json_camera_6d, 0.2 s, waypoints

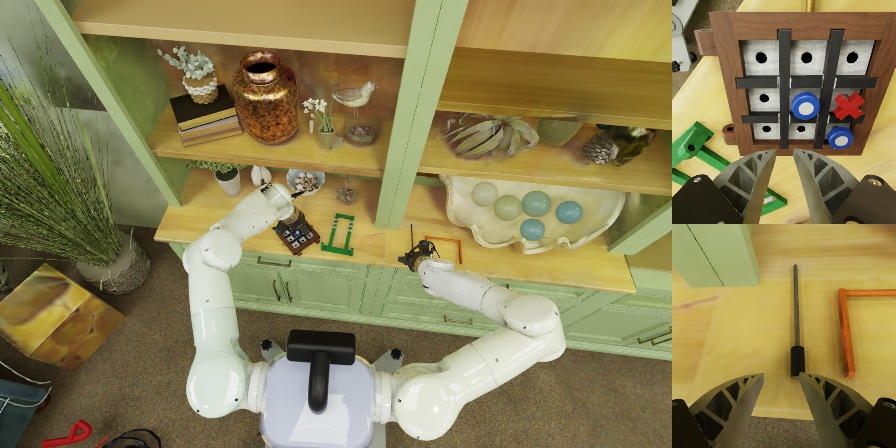R 284 119 1318, -6 -13 99, 99 10 7, 26. L -123 16 1369, 26 33 91, -62 -66 42, 13. Camera 1222, 1 -54 -84
{"right": {"position": [0.284, 0.119, 1.318], "rotation": [0.113, -0.986, -0.123, 0.992, 0.105, 0.070], "gripper": 0.026}, "left": {"position": [-0.123, 0.016, 1.369], "rotation": [-0.739, 0.673, -0.028, -0.619, -0.663, 0.420], "gripper": 0.013}}

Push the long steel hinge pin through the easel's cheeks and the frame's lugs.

{"right": {"position": [0.295, 0.111, 1.322], "rotation": [0.063, -0.994, -0.090, 0.998, 0.065, -0.027], "gripper": 0.026}, "left": {"position": [-0.123, 0.016, 1.369], "rotation": [-0.738, 0.674, -0.029, -0.620, -0.662, 0.421], "gripper": 0.012}}
